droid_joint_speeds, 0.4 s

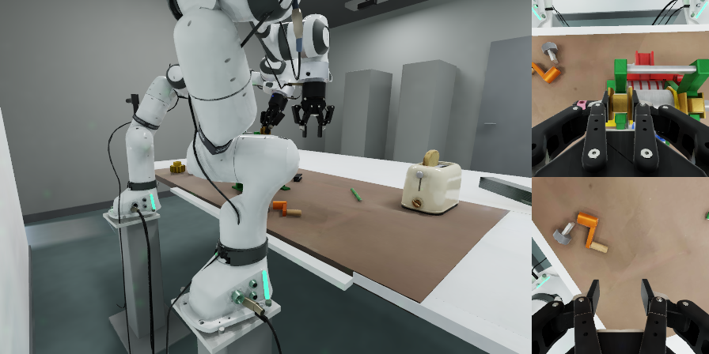R joints 36 -39 -16 -138 -12 100 -37, 343 -315 272, 0 -1 -100, 90 -43 0, 51. L joints -18 28 -35 -70 -6 72 133, 398 -5 270, -50 2 -87, 3 100 0, 28. Camera -346 -914 327, 62 75 -22, 77 -64 0

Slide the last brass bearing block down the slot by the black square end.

[0.00, 0.00, 0.00, 0.00, 0.00, 0.00, 0.00, 0.42, 0.00, 0.02, 0.00, 0.02, 0.00, -0.01, 0.00, 1.00]
